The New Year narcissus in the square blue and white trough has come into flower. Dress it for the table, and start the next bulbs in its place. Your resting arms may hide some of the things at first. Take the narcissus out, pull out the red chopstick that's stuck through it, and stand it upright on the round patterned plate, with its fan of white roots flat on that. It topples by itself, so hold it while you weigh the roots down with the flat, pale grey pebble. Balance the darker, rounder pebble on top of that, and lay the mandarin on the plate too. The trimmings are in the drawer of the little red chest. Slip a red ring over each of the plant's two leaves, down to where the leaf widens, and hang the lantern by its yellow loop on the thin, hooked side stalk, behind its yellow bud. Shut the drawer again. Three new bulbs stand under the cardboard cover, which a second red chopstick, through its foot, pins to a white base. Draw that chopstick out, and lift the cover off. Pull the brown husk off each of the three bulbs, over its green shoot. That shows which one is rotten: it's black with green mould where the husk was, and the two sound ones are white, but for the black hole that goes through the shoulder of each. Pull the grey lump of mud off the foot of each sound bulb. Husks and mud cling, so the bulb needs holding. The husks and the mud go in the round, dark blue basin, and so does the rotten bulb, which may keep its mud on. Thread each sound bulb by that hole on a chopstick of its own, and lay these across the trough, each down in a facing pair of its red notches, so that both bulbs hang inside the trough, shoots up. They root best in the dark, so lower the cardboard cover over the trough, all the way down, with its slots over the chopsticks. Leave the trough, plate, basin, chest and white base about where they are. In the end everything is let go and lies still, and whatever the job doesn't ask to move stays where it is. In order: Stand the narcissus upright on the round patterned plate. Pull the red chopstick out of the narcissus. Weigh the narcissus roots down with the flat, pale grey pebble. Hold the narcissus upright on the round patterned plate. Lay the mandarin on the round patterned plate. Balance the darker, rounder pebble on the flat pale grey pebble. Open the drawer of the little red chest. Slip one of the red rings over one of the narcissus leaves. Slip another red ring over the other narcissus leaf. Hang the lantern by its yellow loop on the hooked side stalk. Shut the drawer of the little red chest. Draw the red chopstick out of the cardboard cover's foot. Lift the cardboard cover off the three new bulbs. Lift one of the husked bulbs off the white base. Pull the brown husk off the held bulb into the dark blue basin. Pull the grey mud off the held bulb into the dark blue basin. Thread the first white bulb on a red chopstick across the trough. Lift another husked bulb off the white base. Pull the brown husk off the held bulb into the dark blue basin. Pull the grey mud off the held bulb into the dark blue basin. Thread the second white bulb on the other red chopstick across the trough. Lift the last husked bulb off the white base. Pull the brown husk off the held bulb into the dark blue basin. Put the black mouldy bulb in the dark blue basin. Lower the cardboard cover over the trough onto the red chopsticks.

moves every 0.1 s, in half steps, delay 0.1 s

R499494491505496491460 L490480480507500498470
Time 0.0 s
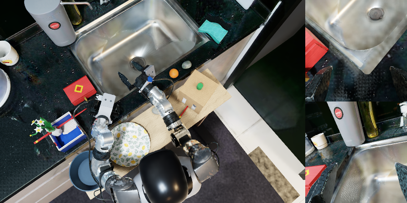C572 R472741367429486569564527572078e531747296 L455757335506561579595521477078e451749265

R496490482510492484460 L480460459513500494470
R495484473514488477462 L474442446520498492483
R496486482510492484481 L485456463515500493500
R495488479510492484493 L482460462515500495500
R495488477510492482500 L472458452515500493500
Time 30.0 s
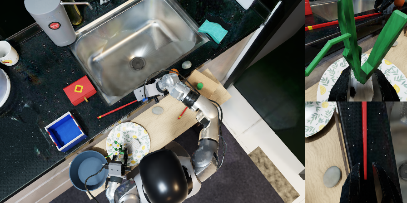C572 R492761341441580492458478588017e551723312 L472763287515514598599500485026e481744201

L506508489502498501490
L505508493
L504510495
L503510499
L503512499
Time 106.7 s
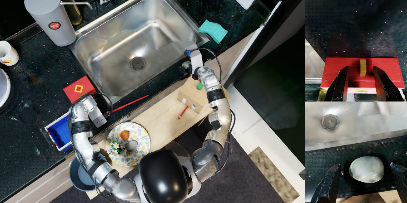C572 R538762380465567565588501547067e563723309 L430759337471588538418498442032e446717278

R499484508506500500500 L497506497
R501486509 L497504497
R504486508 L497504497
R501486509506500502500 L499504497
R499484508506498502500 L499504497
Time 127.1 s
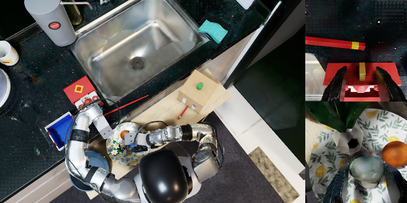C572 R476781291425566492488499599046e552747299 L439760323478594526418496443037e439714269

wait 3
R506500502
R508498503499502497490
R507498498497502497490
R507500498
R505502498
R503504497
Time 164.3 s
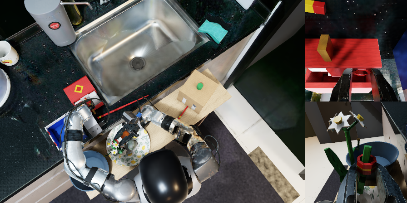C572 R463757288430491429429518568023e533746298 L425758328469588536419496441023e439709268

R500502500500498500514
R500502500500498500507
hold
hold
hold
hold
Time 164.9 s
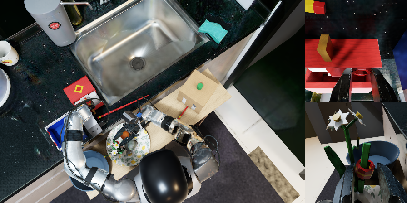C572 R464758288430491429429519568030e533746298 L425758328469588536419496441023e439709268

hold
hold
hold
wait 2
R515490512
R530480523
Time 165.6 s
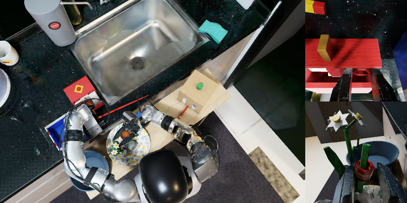C572 R464757289430491429429518568030e534745299 L425758328469588536419496441023e439709268

R536466536499504502500
R534462542499506502500
R520464558503516503500 L503476497
R507468570504526506500 L507452492
R499472563506526506500 L511450493
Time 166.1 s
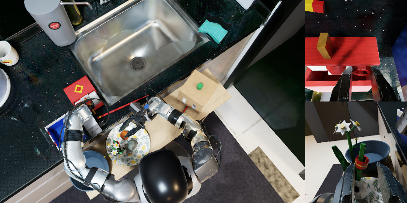C572 R470751300425493435434516574030e540743303 L425755327468588536419495441023e439708268

R500474561506526506500 L540462501501510496490
R499476563507526505500 L564468505501518496490
R499474570509530505500 L581466509503522497490
R498476571509530505508 L587466511503524497490
R500476572509530505508 L585468511501524496490
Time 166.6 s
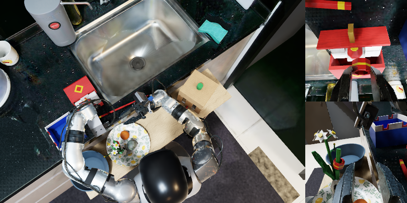C572 R469747313414495450449510586033e542741305 L437747327473588540413495451023e440704267

R500476568509528505505 L583470510501524496490
R501482551505520504500 L561478509501516496490
R501484545505518504500 L550482507501514496490
R503486541505516504500 L544482507501512496490
R502488537506516502500 L544482507503512497490
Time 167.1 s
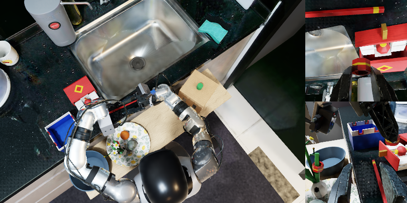C572 R469744323408494462462505592037e542739306 L449743329479588543407495464023e442702269

R503490535504514501500 L539484505503510497490
R503490529504512501500 L532486505501508496490
R502490526504510501500 L528488505501506498490
R503492522504508501500 L524488504
R503492522504508501500 L522488503503504497490
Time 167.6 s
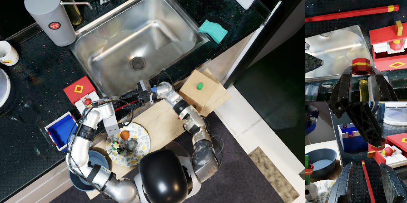C572 R469743328405494468468503595037e541738307 L455741329481588544405495470023e443701271

R503492520504508501500 L522490503501504496490
R502492518504508501500 L524490504501506496490
R501492515504506501500 L518490504
R502494511 L509492503
R503496510 L505494504
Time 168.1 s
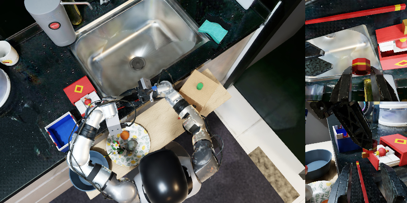C572 R469742330404494472471502596037e541737307 L458741329483588544404495473023e444700272

R502496505 L505494504
R502496507 L506494502
R502496505 L506494502
R502496505 L508494503
R502496505 L505494504
R502496505 L505494504
R502496505 L506494502
R502496505 L506494502
R502496505 L508494503
R503496503 L507494505
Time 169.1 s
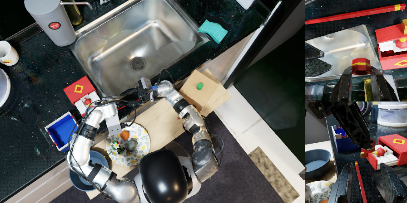C572 R469742331404494472472501596037e541737307 L458741329483588544404495473023e444700272

R501498503 L506494502
L505494504
L505494504
L505494504
L506494502
L506494502
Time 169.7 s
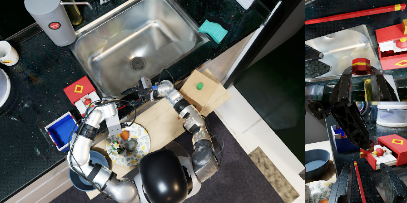C572 R469742331404494473473501596037e541737307 L458741329483588544404495473023e444700272

L506494502
L505494504
L505494504
L505494504
L505494504
L505494504
L506494502
L506494502
L506496502
L504496501
L504496501
L504496501
L504496501
R482502498500500500495 L504496501
R465504496500500500495 L504496501
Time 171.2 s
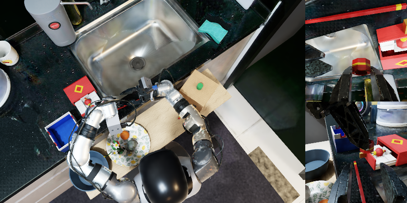C572 R468742331404493473472501596036e540737307 L458740330484588544404496473023e444700272

R467506497 L504496501
R475508500 L504496501
R478508497 L504496501
R479506493
R483504494
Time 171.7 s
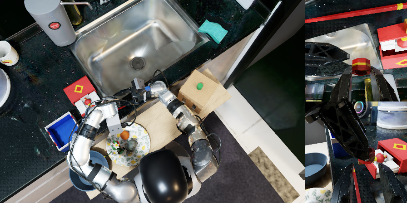C572 R461742330404493473472501596033e534735307 L459740330484588545404497473023e444700272

R485504495
R485502495
R484504497
R485504495
R491504497
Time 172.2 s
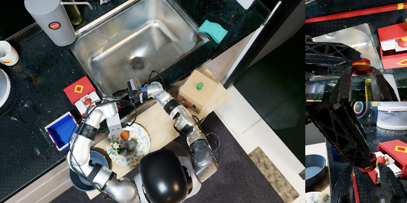C572 R458741329404493473472501596033e532735307 L459740330484588545404497473023e444700272

R498504499
R499504497
R499504497
R499504497
R499504496
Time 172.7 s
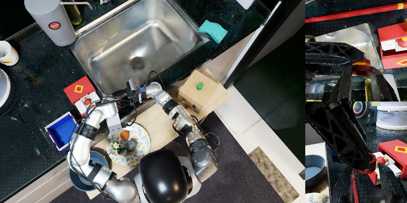C572 R457742329404493473473501596033e531734307 L459740330484588545404497473023e444700272

R499502496
R499502496
R501506496
R503506499
R501506498
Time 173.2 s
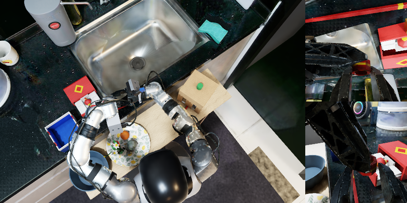C572 R457741329404493473473500596033e531734307 L459740330484588545404497473023e444700272

R501506498
R503506499
R501506498
R501506498
R501506498
R501506498
R501504498
R499504496
R501504498
R499504496
R501504496
R501504498
R501506496
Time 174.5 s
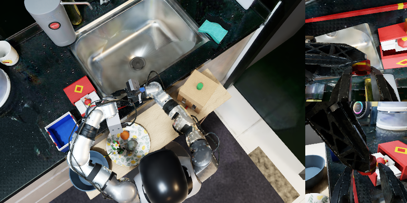C572 R457741329404493473473500596033e531734307 L459740330484588545404497473023e444700272

R501506498
R501506498
R501506498
R501506498500500500467
R501504498500500500467
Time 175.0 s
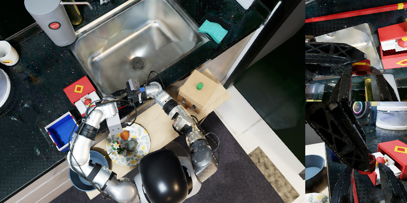C572 R457742329404493473473501596023e531734307 L459740330484588545404497473023e444700272

R501502498500500500478
R499504497500500500478
R501504498500500500478
R501504498
R501504496
R501504496
R501504496
R499504496
R501506496
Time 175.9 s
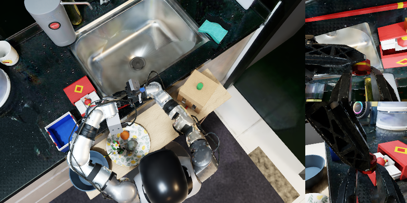C572 R457741329404493473473500596023e531734307 L459739330484588545404497473023e444700272

R501506496
R501506496
R501506496
R501506496
R501506498
R501504498
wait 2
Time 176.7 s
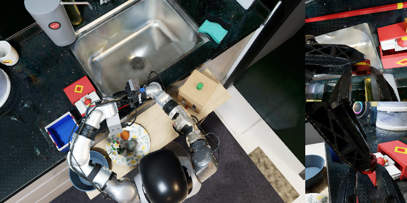C572 R457742329404493473473500596023e531735307 L459740330484588545404496473023e444700272

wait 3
L500500500500500500514
L500500500500500500508
L500500500500500500505
hold
hold
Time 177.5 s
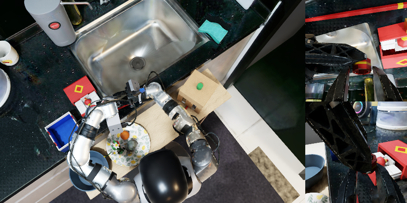C572 R457742329404493473473500596023e531735307 L459740330484588545404497473030e444700271

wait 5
L493472485500498500500
L486446468501496498500
L462462474499490496500
L442494490498486493500
L425512503500482494500
L446508504501488498500
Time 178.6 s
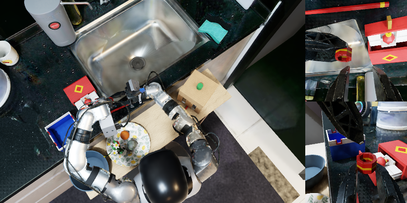C572 R457742329404493473473500596023e531735307 L448735326483589543407500464030e442699268

L449522512499486502500
L448540520497482503500
L441550524497478503500
L454534518499482504500
L461528514501484504510
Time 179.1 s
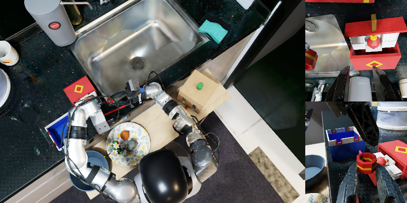C572 R457742329404493473473500596023e531735307 L440742330478590539411499454030e442702270

L468528514501486504510
L468528512499486504505
L473522512499488502500
L476518508499490502500
L479516505499492502500
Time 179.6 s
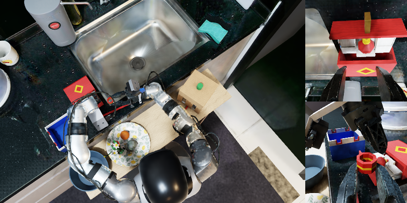C572 R457742329404493473473500596023e531735307 L435748332475590536416498447039e444705273

L482512504499494502500
L483512505499494504500
L484512503499494504500
L484514503499494504500
L487508502
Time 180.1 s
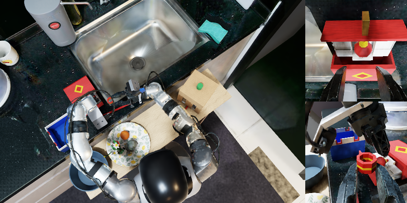C572 R457742329404493473473500596023e531735307 L433751333473590535418497443039e445706275

L491502501
L492500499
L494500500
L494500500
L494500498
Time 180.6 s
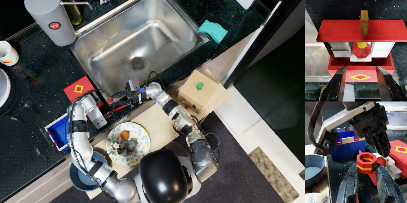C572 R457742329404493473473500596023e531735307 L432752334473590535418497443039e445707275

L496500499
L496500499
L496500499
L496500499
L496500499
L494500498
L494500498
L494500500
L494500498
L494500498
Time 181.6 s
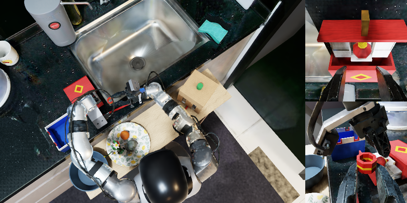C572 R457742329404493473473500596023e531735307 L432752334473590535418497443039e445707275

L496500499
L494500498
L494500498
L494500498
L494500498
L494500498
L496500499
hold
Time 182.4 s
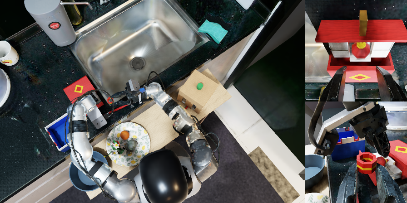C572 R457742329404493473473500596023e532735307 L432752333472590534418496443039e445707275

hold
hold
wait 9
R517504476502498501490
R536508451505496504490
R543502426509492505490
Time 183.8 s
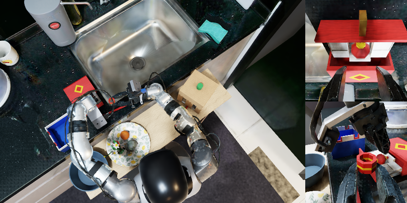C572 R461745327403494475475501597023e536738305 L432752333472590534418496443039e445707275

R522488436510490508490
R523488440510492508490
R534494440508494507490
R545500431508494507490
R530492445508494507490
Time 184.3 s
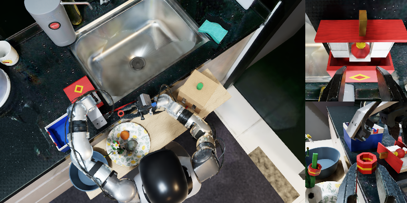C572 R470746313405493470470495595023e551745300 L432752333472590534418496443039e445707275

R528492444507494509490
R534496440507496509490
R542500428509496510490
R527494446508496507490
R517492440507494509490
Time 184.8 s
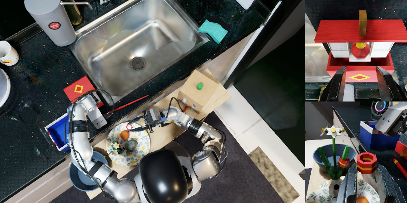C572 R477747301406491467467489594023e561748293 L432752333472590534418496443039e445707275

R512498436508496507490
R514502431508496507490
R509498450506498506490
R497496459504498506490
R489498464
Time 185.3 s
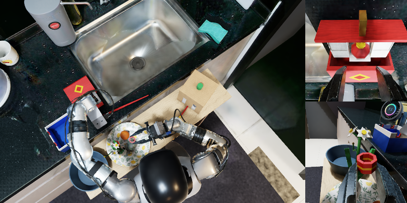C572 R479748290407490464466484593023e565750288 L432752333472590534418496443039e445707275

R487500464
R490502469
R490500473
R493500478499498502490
R492500480
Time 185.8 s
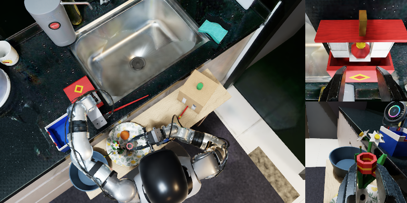C572 R477748284408490463465483592023e564751286 L432752333472590534418496443039e445707275

R494500481
R494500481
R496498482
R498498489
R499498491
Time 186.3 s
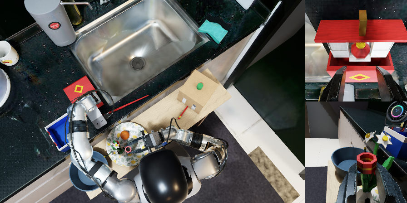C572 R475749282408490463465482592023e563752285 L432752333472590534418496443039e445707275

R500498494
R499496496
R499496496
R499496496
R501496496
R501496496
R499496496
R500496494
R501496496
R501496496
R499496496
R499494496
R501496496
R501496496
R499496496
R499496496
R501496496
R501496496
R501496496
R499496496
R499496496
R501496496
R501496496
R501496496
R500496494
R500496494
R499496496
R501496496
R501496496
R494496494 L499512502500498500494
R489494490499500502490 L499520504500498500494
R487496489 L497522503
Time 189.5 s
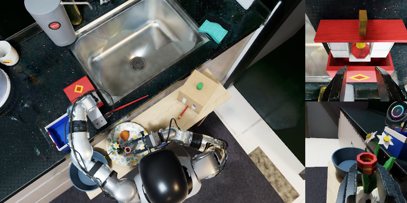C572 R474749281408490463465483592023e563752285 L431753334471589534419496441034e445707276

R486496491 L499522504
R486492491502500501490 L499522504
R486492491 L497522503
R485492488 L497520501
R483490488502500501490 L497518501
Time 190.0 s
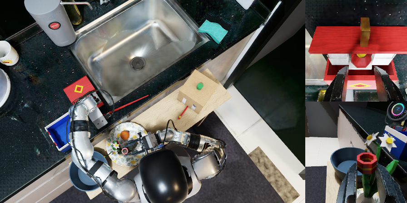C572 R472749280407491464466483592023e561753285 L431757334471589534419496442034e445709276

R485492488 L497516501
R491492490 L500512500
R496494494 L498508499
R498492495 L500506500
R499492496 L501506498
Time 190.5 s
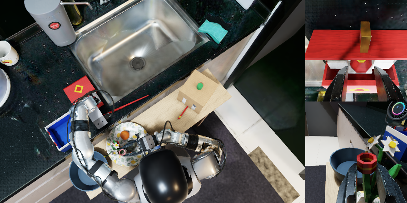C572 R470749279407493464466483592023e559754286 L431758335471589535419496442034e445710276

R499492496 L501506498
R499492496 L501506498
R499492496 L501506498
R499492496 L501506498
R499492496 L501506498
R499496497 L501506498
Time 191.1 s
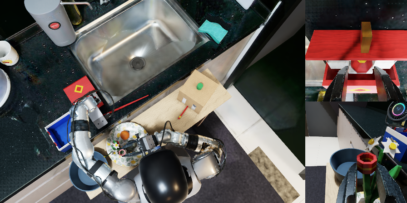C572 R470748279407492464466482592023e559754286 L431758335471589535419497442034e445710276

L501506498
L499506497
L499504497
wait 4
R497508501 L500504500
R495514502 L500506500
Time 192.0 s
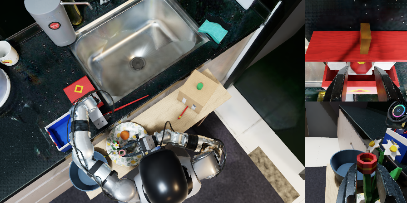C572 R470748278407491464466482592023e559754286 L431758335471589534419496442034e445710276

R495520502 L500504500
R495524502
R497526503
R499526504
R499524504
